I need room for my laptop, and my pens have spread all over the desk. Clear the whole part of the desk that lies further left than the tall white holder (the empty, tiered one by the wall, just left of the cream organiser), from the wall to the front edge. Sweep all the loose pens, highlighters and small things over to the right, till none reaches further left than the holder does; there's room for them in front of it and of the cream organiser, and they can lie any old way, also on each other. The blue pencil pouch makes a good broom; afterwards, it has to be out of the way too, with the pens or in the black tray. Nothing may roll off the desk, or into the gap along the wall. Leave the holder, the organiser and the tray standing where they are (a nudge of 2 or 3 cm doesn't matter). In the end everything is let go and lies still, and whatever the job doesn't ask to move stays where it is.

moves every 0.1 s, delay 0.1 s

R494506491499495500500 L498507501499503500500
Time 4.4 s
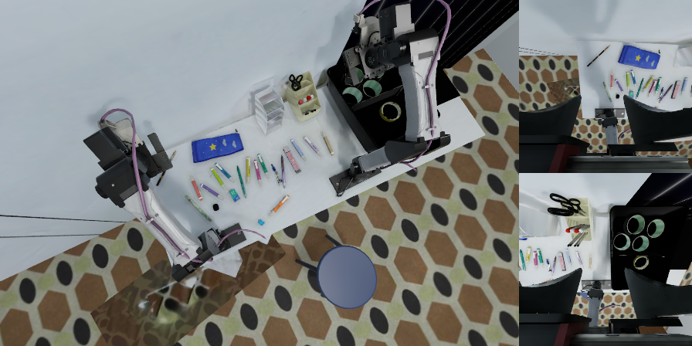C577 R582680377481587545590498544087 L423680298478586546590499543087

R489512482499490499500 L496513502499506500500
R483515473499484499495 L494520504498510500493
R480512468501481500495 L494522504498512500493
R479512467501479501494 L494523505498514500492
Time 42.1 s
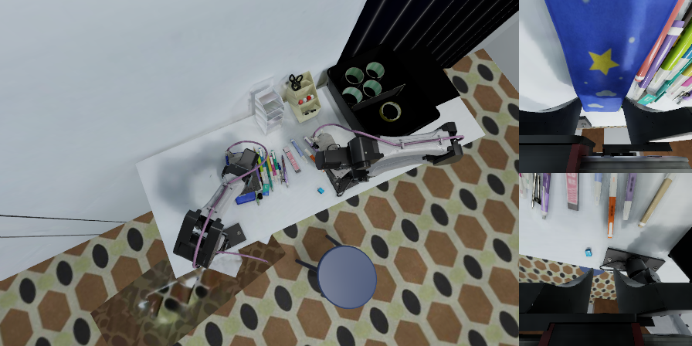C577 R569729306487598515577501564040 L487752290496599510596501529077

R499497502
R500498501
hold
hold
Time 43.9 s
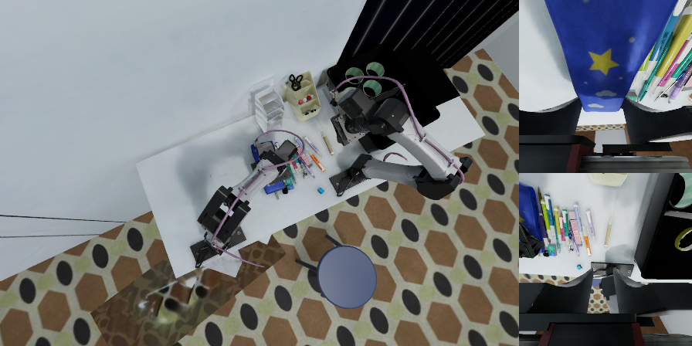C577 R576708336484594531587499550040 L518750301497599513594498535077

R502479529501495503500 L533509506496492502490
R501479528502495504500 L532510507497492502490
R500478529502495504500 L526511505497492502490
R500478529502496505500 L521511503497493502490
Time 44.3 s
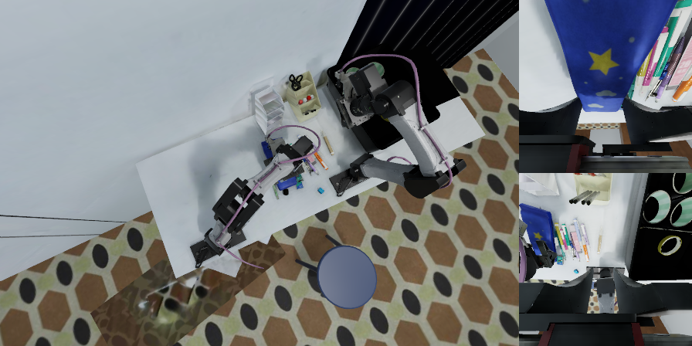C577 R578700348484593534588498548040 L530750305496599512592499539077

R500478530502497504500 L510508500497494503490
R500479529502497504500 L502505498497495503490
R500479530502497505500 L497495496498496502490
R500479530502498505500 L496484496498497502490
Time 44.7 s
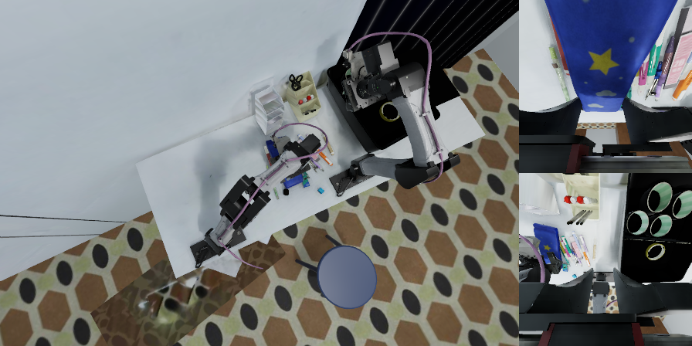C577 R580692359483591538589497546040 L535750306496599512590499543077

R499478531502498505500 L509482502
R498478531502498505500 L524483509
R498480530503498505500 L534493513
R498482528503498505500 L533505510498498502490
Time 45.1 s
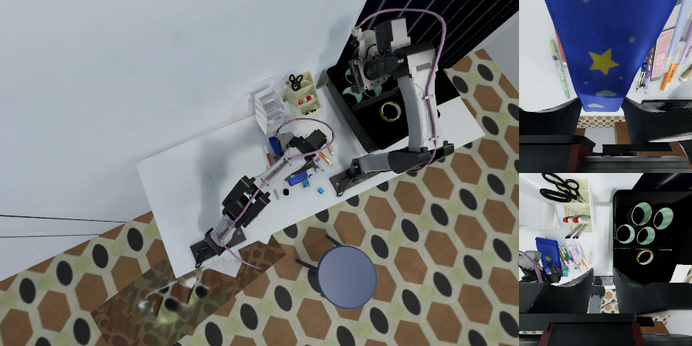C577 R583684371482589542590497543040 L540742308496599512590498543077

R496489517501497505500 L532510511498498503490
R494496507500497504500 L532510512498498502490
R493500500499497504500 L524514509
R493501499499497503500 L515519506
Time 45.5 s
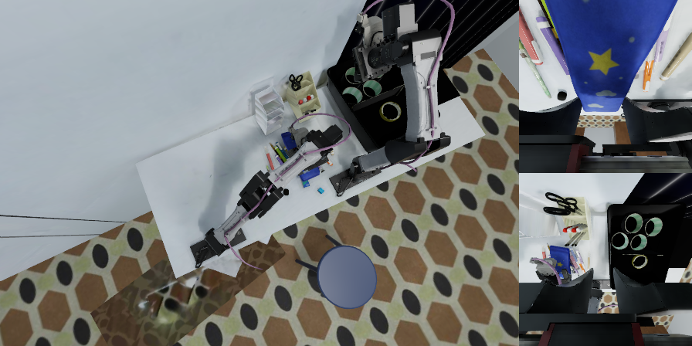C577 R584680377481587545590497543040 L552744313496599511590499543077

R493501499499497503500 L504517501498497502514
R493501499499497503500 L499512499498498502510
R494501499499498503500 L498507498499498502509
R495501499 L497506498
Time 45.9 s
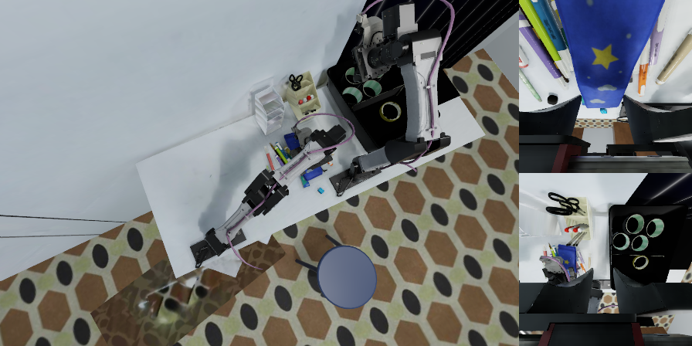C577 R583680376479587544590499544040 L554747314495599511590500543086

R497501500 L497506498499498502500
L497506498
L498493496
L499481494
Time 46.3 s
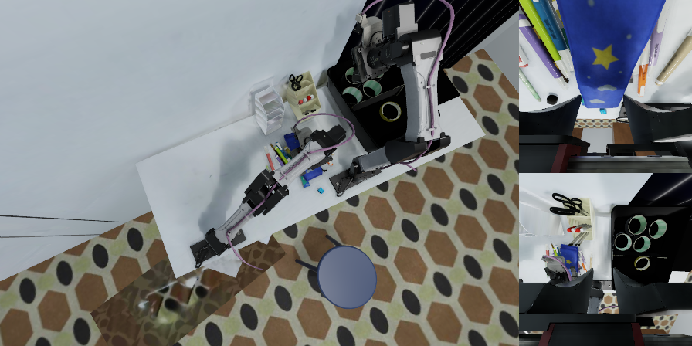C577 R582680376478587544589500545040 L554747314495599511590500544086

L497469493
L495464494
L484464491
L480458492502500497500
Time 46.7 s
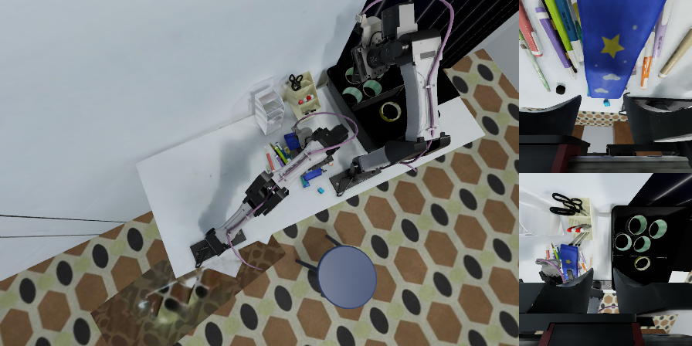C577 R582680376478587544589500545040 L552741311491599508589504545086

L482462494502500497500
L480463493502500497500
L478471492
L476474492
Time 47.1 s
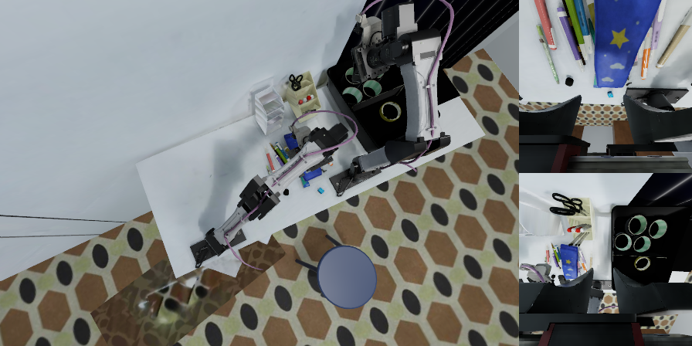C577 R582680376478587544589500545040 L549732308493599510589501545086

L479476495
L481478496
L482480495
L483482495
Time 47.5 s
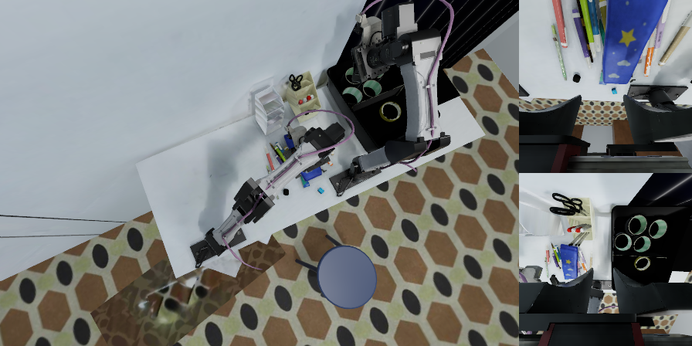C577 R582680376478587544589500545040 L545727307493599510589501545086

L484482495
L484483496
L483483496
L484483496
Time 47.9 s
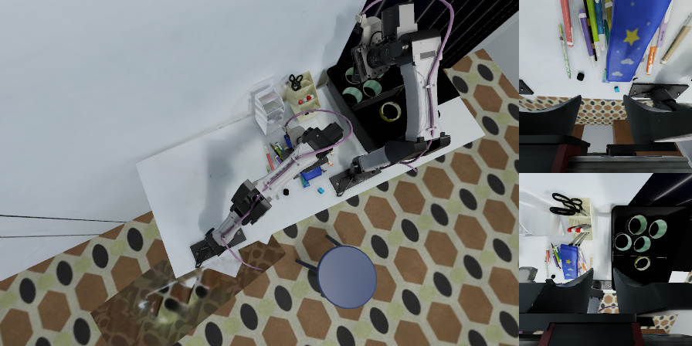C577 R582680376478587544589500545040 L543725306493599510589501545086

L485484496
L488486497
L489489497
L489490498
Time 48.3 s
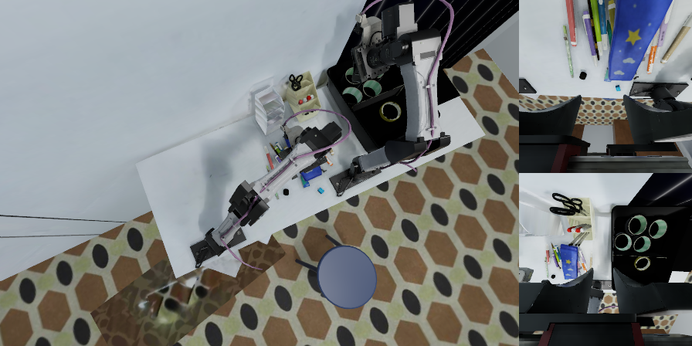C577 R582680376478587544589500545040 L542723305493599510589501545086

L490490498
L490489498
L493490498
L496494498
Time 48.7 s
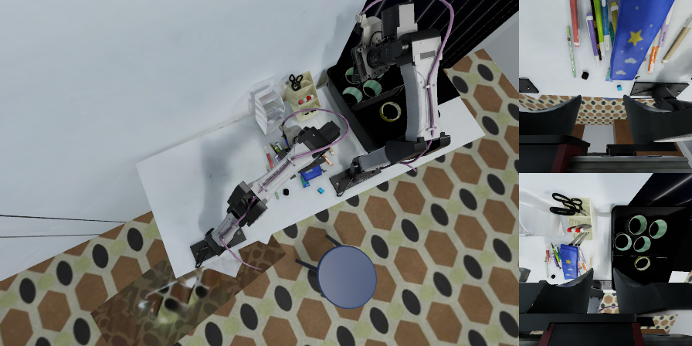C577 R582680376478587544589500545040 L540721305494599510589501545086

L498499499
L499503499
L500502499
hold
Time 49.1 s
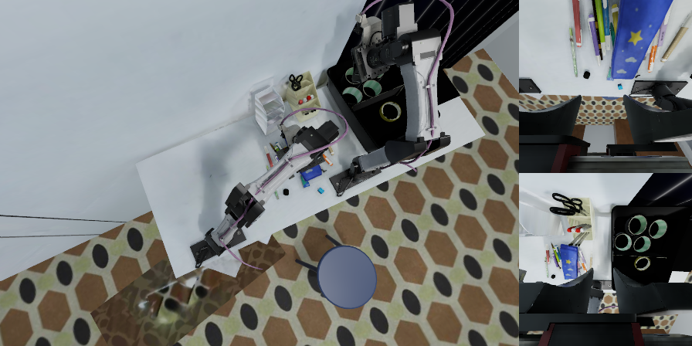C577 R582680376478587544589500545040 L539720305494599511590500544086

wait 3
L495505501499507500500
L490509501499514500500
L484511501499521500500
L482508502500525499500
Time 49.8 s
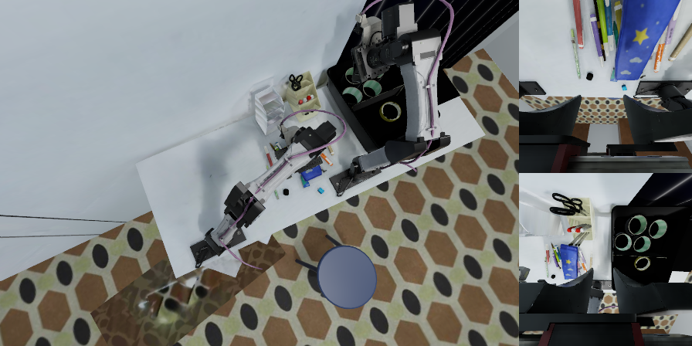C577 R582680376478587544589500545040 L537723305493599508592503538086

L482506502501527498500
L482506502501528498500
L481508501500529499500
L481509501500530499500
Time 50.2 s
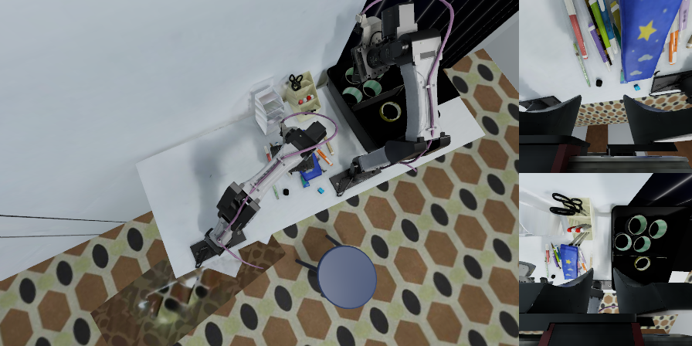C577 R582680376478587544589500545040 L531727305497600509599502515086

L481509501500530499500
L482509501500530499500
L482508502500530499500
L482509503501530499500
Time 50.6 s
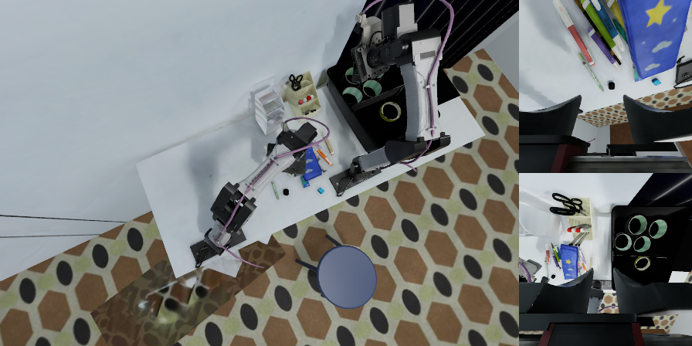C577 R582680376478587544589500545040 L524731305499600508599502487086

L482509503501530499500
L482509503500530499500
L483509503500530498500
L483509503500529498500
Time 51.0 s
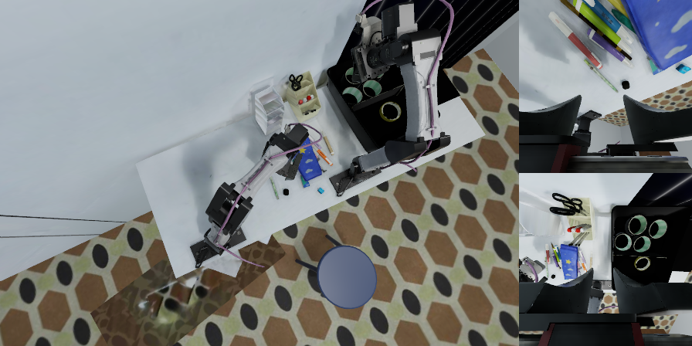C577 R582680376478587544589500545040 L517735305501600506592502460086

L483509503501529498500
L484509503501530498500
L483509504501530498500
L483510504501530499500
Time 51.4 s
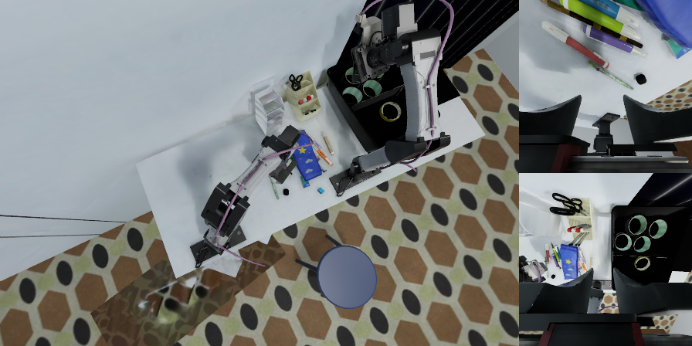C577 R582680376478587544589500545040 L510739306503600504578501437086

L484510504501530499500
L484510504501530498500
L485513504501529498500
L485516505501528498500
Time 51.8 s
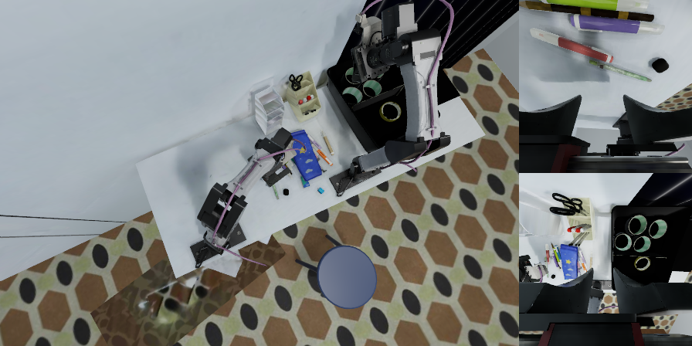C577 R582680376478587544589500545040 L504744306503600502557500418086

L490519504501523498500
L494521503501518498500
L499520503500512498500
L500520502500508499500
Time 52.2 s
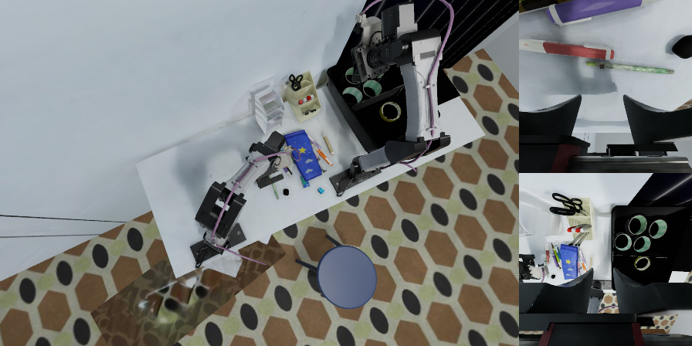C577 R582680376478587544589500545040 L500750307504600502539500408086

L501515502500505499500
L500512499498503500500
L501509499
L502508500
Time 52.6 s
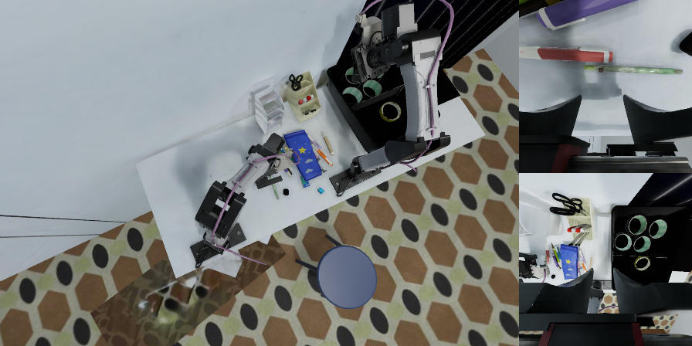C577 R582680376478587544589500545040 L499752307505600503534501406086

L509508503498499499500
L516508506
L525506511499497499500
L531501515501496498500
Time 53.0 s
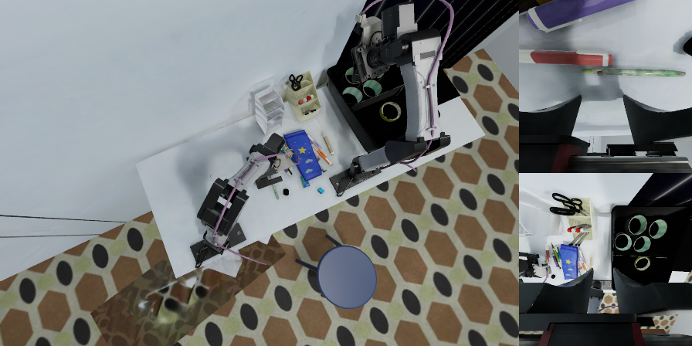C577 R582680376478587544589500545040 L500754308505600501534499406086

L535500514501496498500
L534500512500495499500
L533501512500495499500
L533501512500495499500
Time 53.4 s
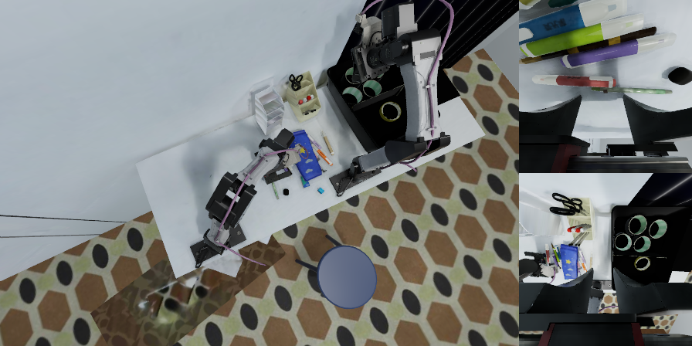C577 R582680376478587544589500545040 L509754312506600502536500407086

L533501511500495500500
L533501512500495500500
L533502512500494499500
L532502512500494499500
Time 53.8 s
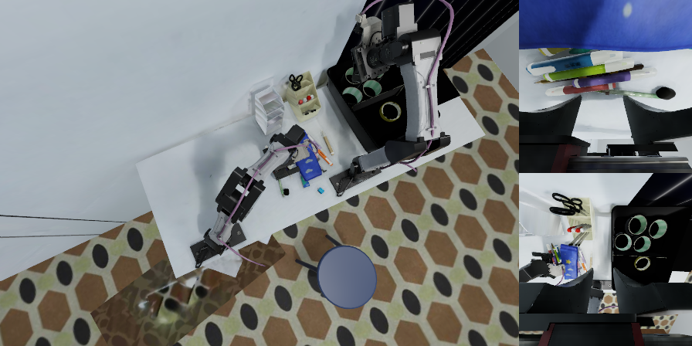C577 R582680376478587544589500545040 L517754316506600502539500408086

L533502512501494500500
L534503511501495500500
L533504510501496499500
L531504509500496499500
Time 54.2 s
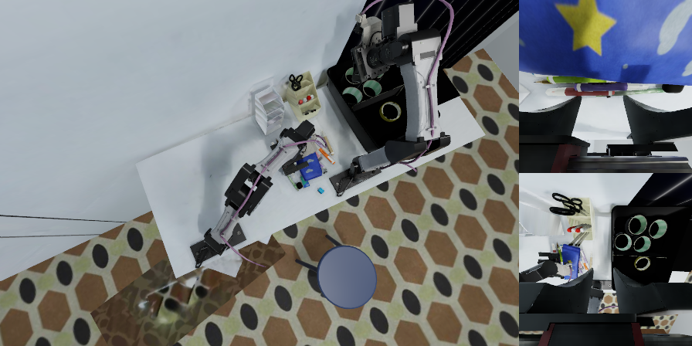C577 R582680376478587544589500545040 L526753320505600502542500409086

L522504506500496500500
L517505504501497499500
L504502498
L495498494
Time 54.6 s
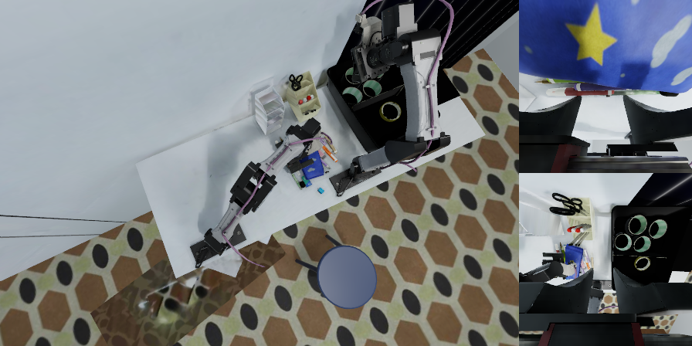C577 R582680376478587544589500545040 L529753321505600502544499410086

L486489489
L481477486
L481467487
L481460490503499497500
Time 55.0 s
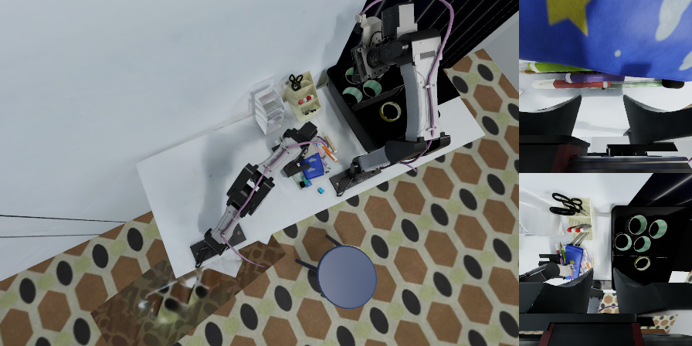C577 R582680376478587544589500545040 L525752317503600500545499410086

L480459490503499497500
L480462488
L480463488
L481464488
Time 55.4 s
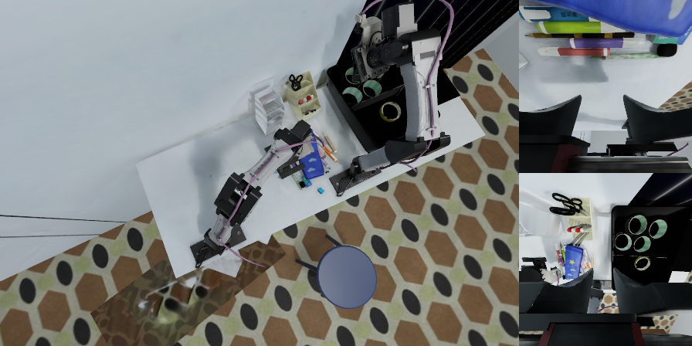C577 R582680376478587544589500545040 L518740313504600502546500411086

L482463489
L482463489
L484465490
L485466492
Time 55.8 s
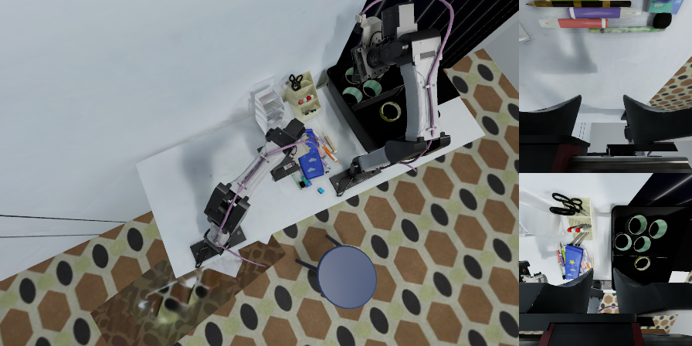C577 R582680376478587544589500545040 L511729309504600501546499411086

L492475496502501498500
L499483501503501497500
L504488504503501497500
L504489504503501497500
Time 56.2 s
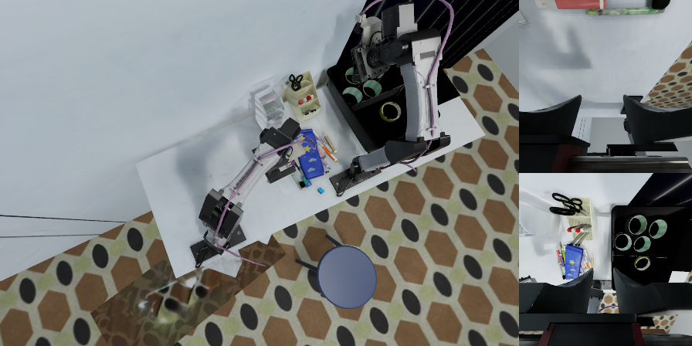C577 R582680376478587544589500545040 L507725306503600500546499411086

L504489504503500497500
L505490505503500497500
L504491504503500497500
L502494502
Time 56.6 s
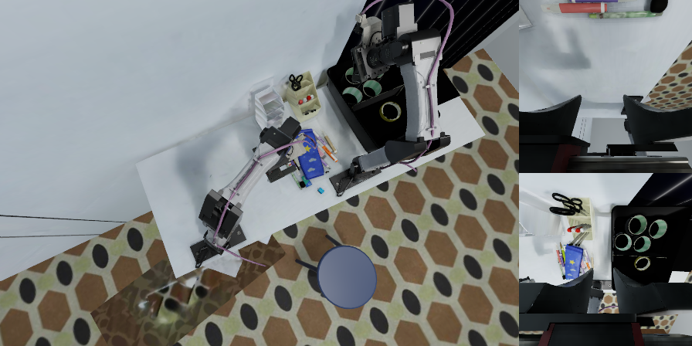C577 R582680376478587544589500545040 L508723307504600501545499411086

L501496500
L501498500
hold
hold
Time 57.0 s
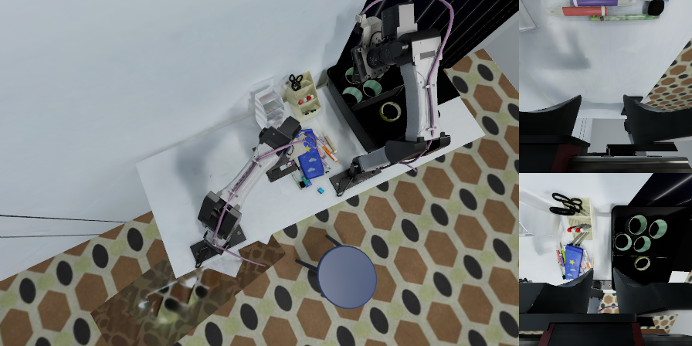C577 R582680376478587544589500545040 L508722307506600503545500411086

hold
hold
hold
hold
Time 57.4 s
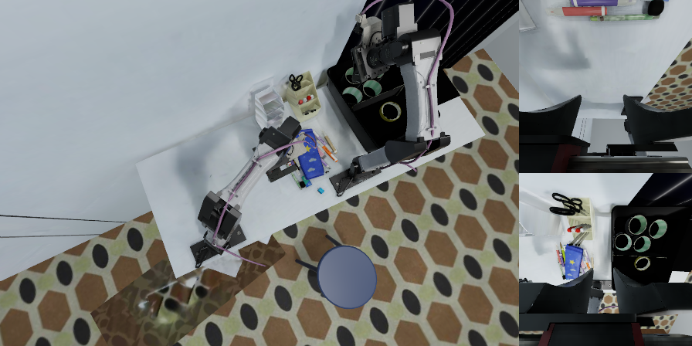C577 R582680376478587544589500545040 L508722307506600503545500411086

hold
hold
hold
hold
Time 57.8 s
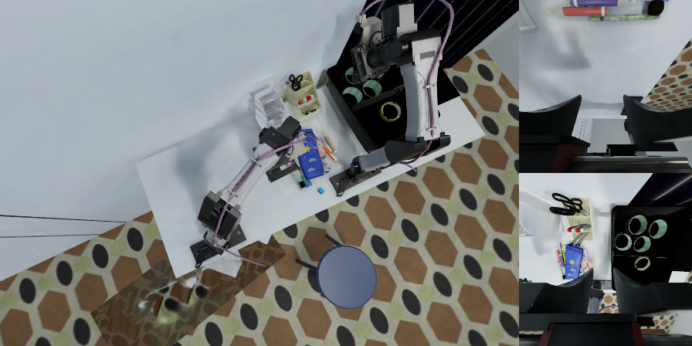C577 R582680376478587544589500545040 L508722307506600503545500411086

hold
hold
hold
hold
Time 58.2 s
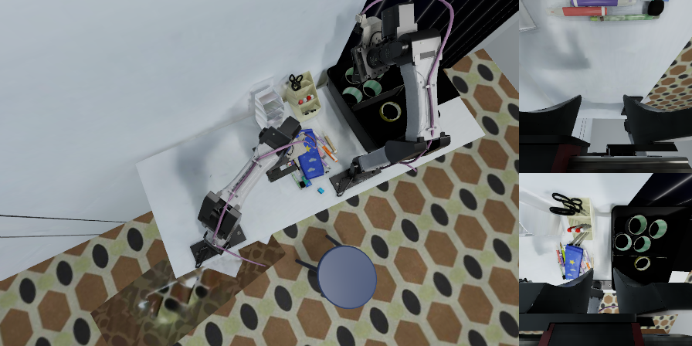C577 R582680376478587544589500545040 L508722307506600503545500411086

done
